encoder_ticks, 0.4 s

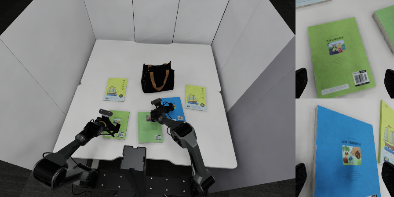R joints 39 134 -88 -69 51 66, 483 -121 65, 66 -37 -65, 11 -82 57, 95. L joints -17 70 -35 5 25 -6, 285 224 163, 53 -15 -83, -27 -96 0, 99. Camera -127 -21 1084, 56 3 -83, 8 -100 1
2489,3567,1042,1265,2627,2795,95,1854,2841,1646,2105,2327,1983,99

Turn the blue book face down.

2501,3583,1036,1287,2656,2780,95,1854,2841,1646,2105,2327,1983,100
